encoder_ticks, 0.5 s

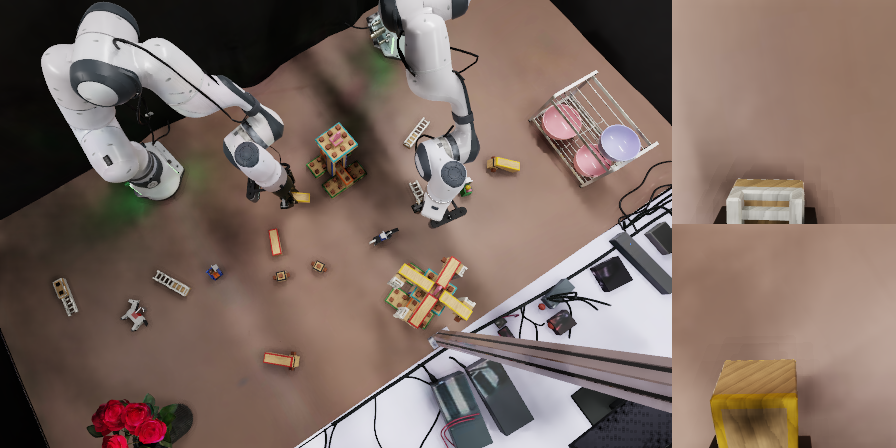R joints 91 19 -31 -146 59 173 128, 316 -151 58, 16 20 -97, -84 55 -3, 32. L joints -50 45 23 -99 -24 140 -5, 586 223 16, 0 1 -100, -15 -99 -1, 32. Camera 724 -233 1329, -19 12 -97, 53 85 0
3082,2264,1691,392,2715,4013,3505,32,1481,2559,2309,917,1777,3639,1986,32

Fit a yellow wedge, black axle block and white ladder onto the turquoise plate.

3054,2165,1569,415,2509,3868,3365,0,1481,2559,2309,917,1777,3639,1986,0
